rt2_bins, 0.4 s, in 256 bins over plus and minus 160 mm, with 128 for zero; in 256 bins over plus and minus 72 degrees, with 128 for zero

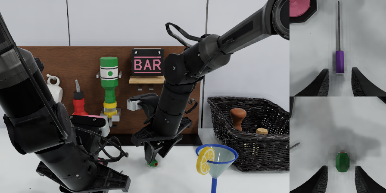R 434 -8 36, 25 22 -94, 64 -77 0, 35. L 295 111 34, 56 -19 -81, -33 -95 0, 27. Camera -185 29 355, 96 -2 -28, -2 -100 0

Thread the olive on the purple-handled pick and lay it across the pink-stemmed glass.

0 132 131 113 128 128 128 168 137 125 115 128 128 128 185
